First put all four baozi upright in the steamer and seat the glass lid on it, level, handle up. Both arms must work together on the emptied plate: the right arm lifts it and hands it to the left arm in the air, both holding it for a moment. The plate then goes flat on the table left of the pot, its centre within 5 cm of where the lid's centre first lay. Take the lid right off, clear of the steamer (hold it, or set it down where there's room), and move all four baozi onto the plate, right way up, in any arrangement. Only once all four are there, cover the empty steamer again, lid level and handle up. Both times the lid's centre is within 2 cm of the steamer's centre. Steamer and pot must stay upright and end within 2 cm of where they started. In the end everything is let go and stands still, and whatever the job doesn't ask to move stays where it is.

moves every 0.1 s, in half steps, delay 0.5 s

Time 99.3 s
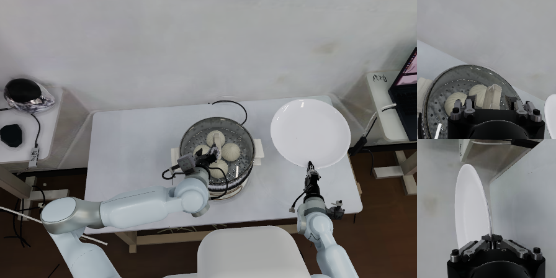C562 R590797381516537592494593464007e606774227 L493770386516559579587453517055e392731310

R475466517500490500494 L489494485499494480500
R467466513502488500494 L489494483499494480500
R448474506500480500494 L489488481499492470500e477540443
R434470505500474500494 L479492477498490466500e473548429
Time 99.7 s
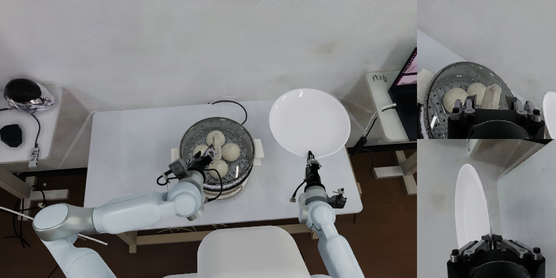C562 R588787387513537592495593464007e607775234 L492769384521557580579442521054e387732305

R436470503500474500494 L481492475498488464500
R436474503498474500494 L481490477500488466500
R436474503500472500494 L483490475500490466500
R436476505500472500494 L481490475498490466500e486540421
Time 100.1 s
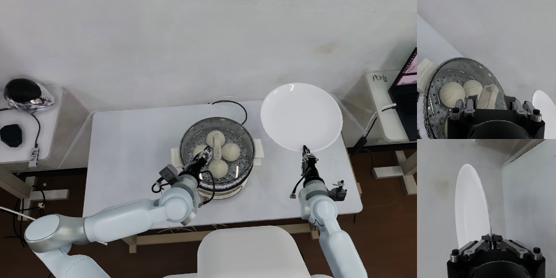C562 R581781390504537593498593463007e609775238 L489767381527553581566429525051e382736297

R436480507500474500494e505500532 L479492477498490466500e492546420
R436486509500474500494e502502538 L481492479498490466495
R434488509498472500494 L479494479499488470495
R434492509498472500494 L491494488501494484500
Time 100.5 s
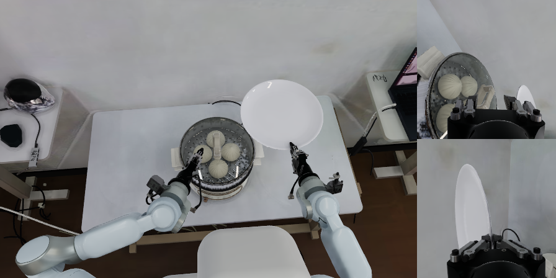C562 R567775390485537592505593463007e612773243 L485765377533546583543415530051e377743283

R433494513500472500494 L498502492e511526476
R433498513500472500494 Le515530483
R435498515498472500494
R461498510498484502494 L502496500
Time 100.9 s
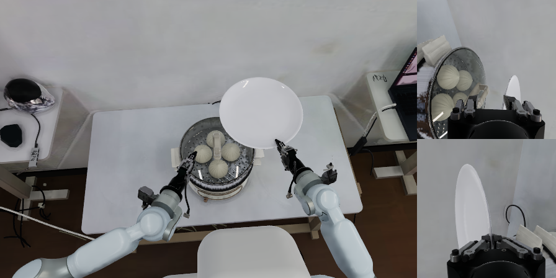C562 R552771391467536587513593466007e614772249 L481763373537538585519408533048e374748269

R469500511498488502494e489508530 L502496500
R464504508498484502494 Le515526487
R456502508498484502494 Le519532485
R472500507500490502494
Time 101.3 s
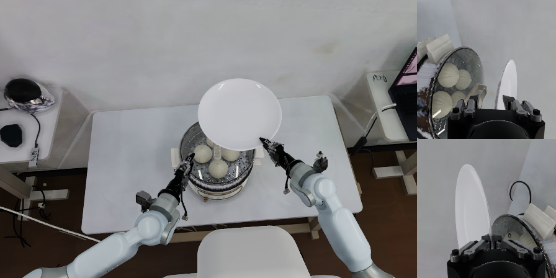C562 R538769393450537578520593470007e615771258 L480764372537537585515407534046e375752264

R476502505498490502494
R478502505498490502494
R480502505498492502494 Le521532485
R482502503498494502494 Le523536483
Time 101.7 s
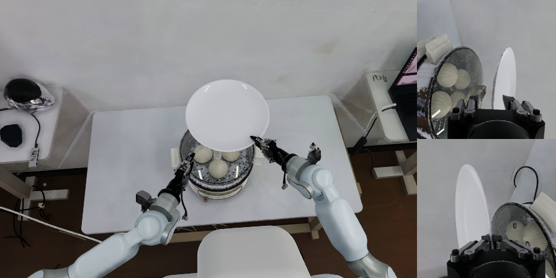C562 R531769395441537572524593472007e613772265 L481763372537536585515407533046e376754263

R480502501498494502494
R480502501498494502494
R482502501498494502494
R488504501498494502494 Le523530485
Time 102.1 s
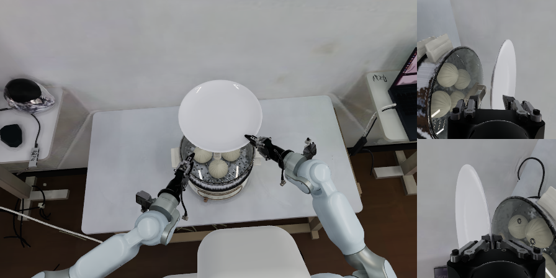C562 R527769395437537568526593474007e612772269 L481763372537536585514407533046e377755262

R492502500 Le521528487
R496502500
R496502500
R496502498
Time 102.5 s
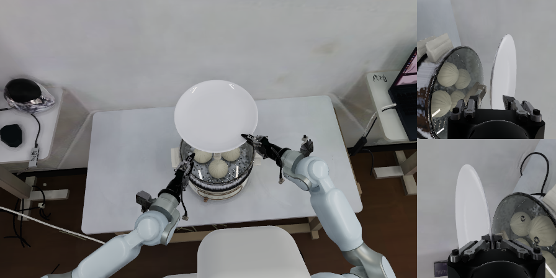C562 R523769396434537565527593475007e611772272 L481763372537536585514407533046e379759260

R496502498
R498502500
R498502500
hold
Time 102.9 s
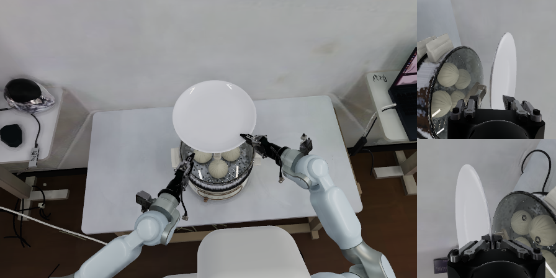C562 R522769396433537564528593476007e611772273 L481763372537537585514407534046e381761259

hold
hold
hold
L507506518
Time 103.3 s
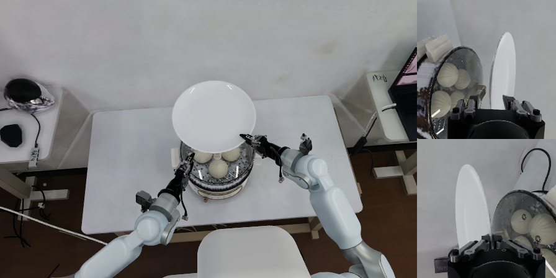C562 R522769396432537564527593475007e611772273 L481763372537536585514407533046e382762259

L512512535504500500500
L516520547504500500491
L516524545502500502491e541538514
L510514535502500502494e538534508
L507512526500498498490
L505512526500498500492
L509510524500500500494
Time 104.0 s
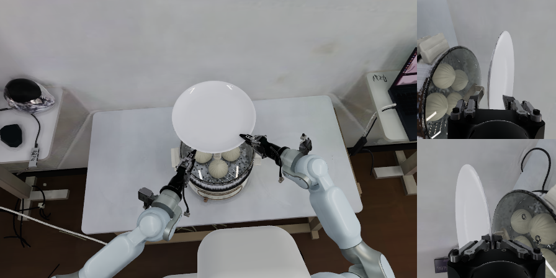C562 R522769396432537564527593475008e611772273 L482764376537535586514406532045e384765260

L507506516
L505506512500500500492
L507506512500500500493e516512503
L507506514500500500495e518514505
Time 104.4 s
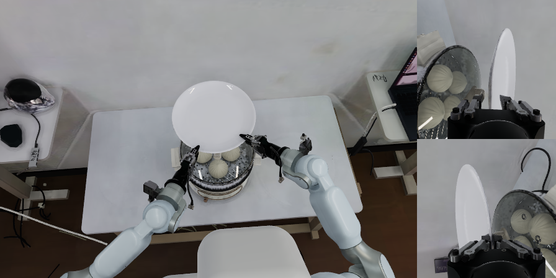C562 R522769396432537564527593475008e611772273 L485767383537534586515406531033e390770263

L505506514
L503506514
L504504510
L502504504500500500477
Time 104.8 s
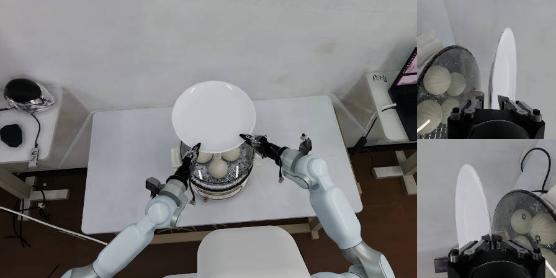C562 R522769396432537564527593475008e611772273 L486768386537534587515406530026e393771265

L502502500500500500478
L502500500500500500487
L502496500502500500494
L502496500502500500495
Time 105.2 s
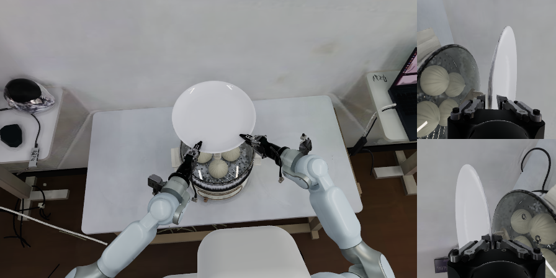C562 R522769396432537564527593475008e611772273 L487769389537534587514406531023e395773266

L502496500502500500495
L502496500
hold
hold
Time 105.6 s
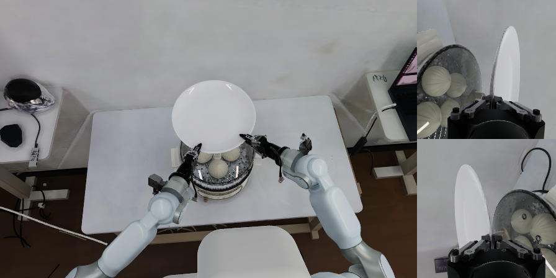C562 R522769396432537564527593475008e611772273 L487770389537535586515406531007e396773266

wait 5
R500502500500500500530
R500502500500500500530
R502504500498500500523
R504508500498502500507 L498496502
R504508500 L498496502
R502506500 L498496502
L498496502
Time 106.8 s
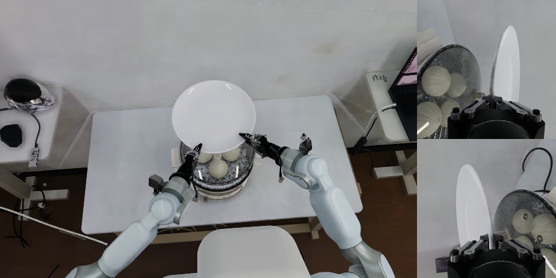C562 R522768396432536564526593476021e611772273 L487770389537534587515406531007e396773266

R515494489 L498496502
R527488475500500500505
R535486472500500498510
R531490473500500498508
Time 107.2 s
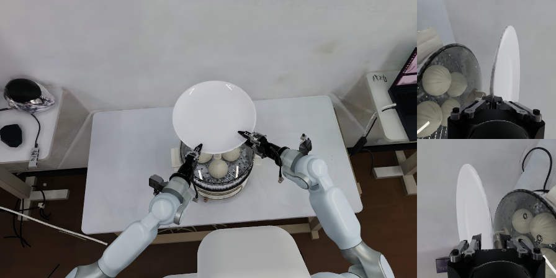C562 R522769396432536564526593475036e611772273 L488770389537534586515406531007e396773266

R525492477
R517494483
R515494487500500500505
R513494489500500500505e501502488
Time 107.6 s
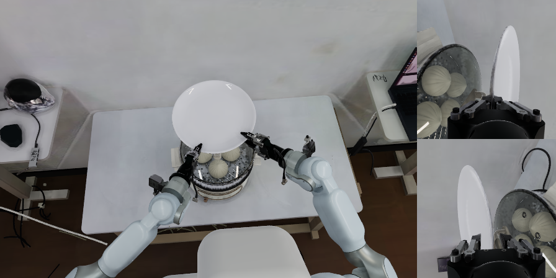C562 R525767393432536564526593475039e613771270 L487770389536534587515406531007e396773266

R512496491e499504488
R508494490
R509496488
R511496488
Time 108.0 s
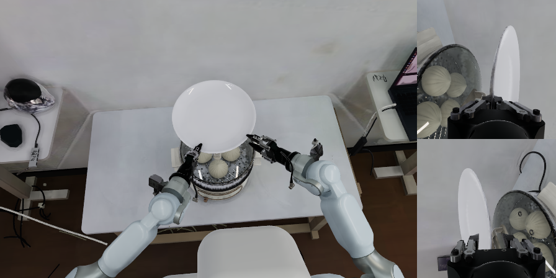C562 R529765389432536564526593475046e617769266 L487770389536534587515406531007e396773266

R508498492
R504500496
hold
hold
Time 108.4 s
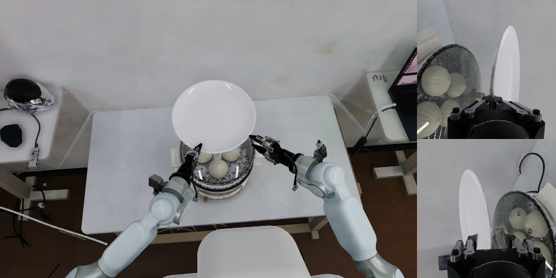C562 R531764388432536564526593475049e617769263 L487770389536534587515406531007e396773267

hold
hold
L474500497498494500495
L450500494498488500495
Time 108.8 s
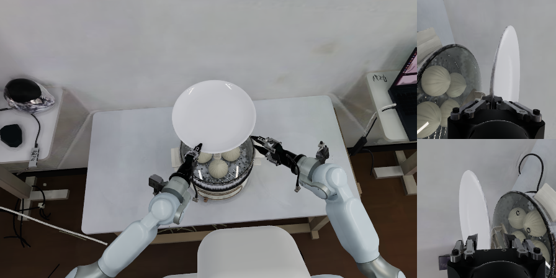C562 R532763387432536564526593475049e618768262 L487770389536534587515406531007e395773266

L430504493498484500495
L430506491498484500495
L428504489498482500495e500510454
L428502489498482500495e508516452
L428508489496482498495
Re490510502 L426510489496482500495
Re490512502 L426512489498482500495e506508454
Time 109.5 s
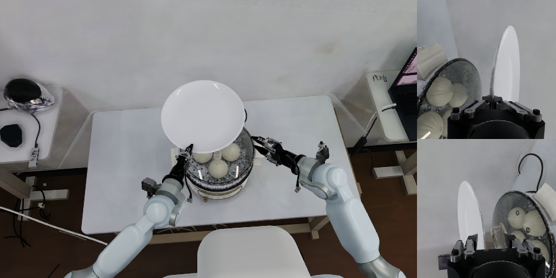C562 R532763386432536564526593475049e618768262 L477770388529535589512406533007e393772262

L430514489498484500495e518516449
L428520489496484500495
L428522491498484500495
L428522491498484500495e520512453
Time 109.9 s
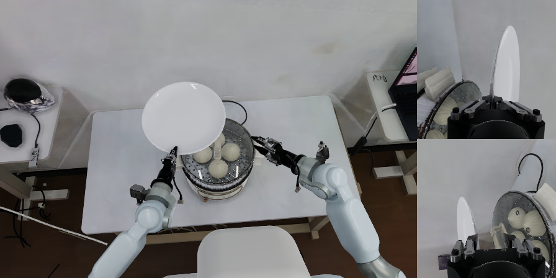C562 R532763386432536564526593475049e618768262 L463770386518536592507407535007e393773254

L428526489498484500495e530520451
R490504502503498486500 L426532489498482500495
R480506501503496472500 L428534491498484502495
R472500501506494466500 L430534491498484500495e526512461
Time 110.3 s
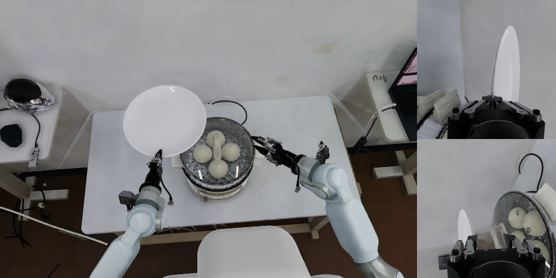C562 R532763386432536564526593475049e617769262 L450771385508537593503407537007e393775246

R470498503510494464500 L428534489498484500495e536516460
R468500505510494464500 L430538489498484500495
R468500503508494464500 L433540487498486502495
R466498502508494464500 L445550483498490502495
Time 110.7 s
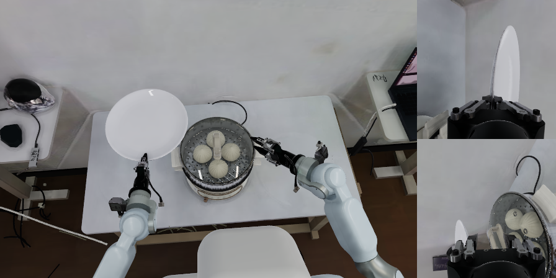C562 R531765386435541564533591475049e617769264 L435775383497537593498407537007e397777237

R464498502508494466500 L453562480498492500495e534508456
R462498504508494466500 L471574477e540508454
R462498504508494464500 L479578475
R460498502508492464500 L489578475
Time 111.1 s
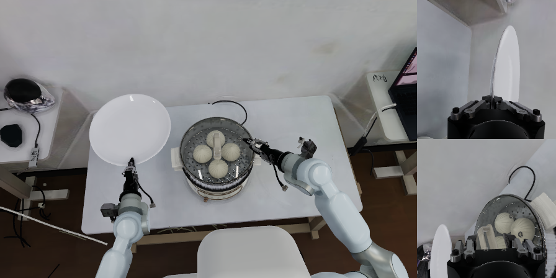C562 R526767387445554564557580481049e617766275 L421781381487537592494407536007e402779229

R458498502508492466500 L495580474496502500495
R462498502508492466500e473466573 L497582474
R460500502508492466500e477454575 L497582474498504500495
R470500507508494462505 L497580474
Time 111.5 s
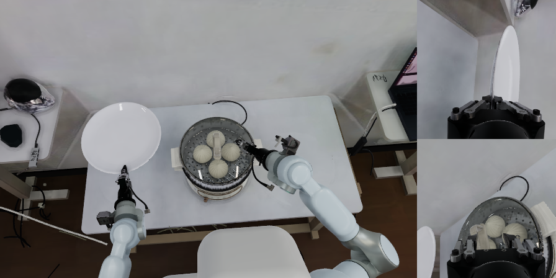C562 R522769387460564565577563486049e612764288 L414791378483536592493407535007e407779222

R466502504508494462505 L499582472
R456504504508492464500e495352604 L499582472496502500495
R465504510508492460500 L503582472496506500495
R467504519510492462500 L501584474496504500495e523502485
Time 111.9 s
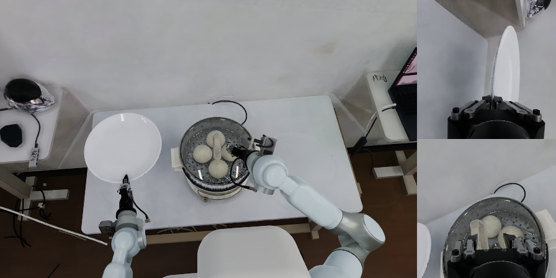C562 R515770387474570567591542492049e605759302 L412805374484536592493407535007e410778215

R453506516507492468500e430370575 L499584474e527508489
R468504509503494482500e452406546 L499580480494500500495
R486492509504496494500 L499570488492502500495
R500494506 L506552494494502498495
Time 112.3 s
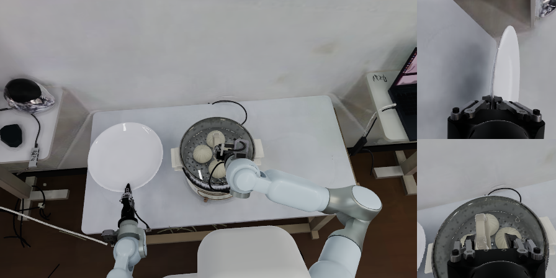C562 R507773387489572568598517497054e600742319 L412819370486536592494407535007e413778211

Re496456506 L504540498
Re496444508 L504536498496500500495
R504492506 L506534498
L506526498
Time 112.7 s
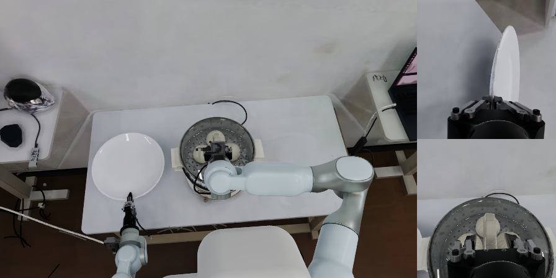C562 R501774389499571570600500501054e592719332 L411833366486538592495407537007e416779210

Re492448506 L504520498
Re490434506 L504520498
R504494504 L506520498
L506520496
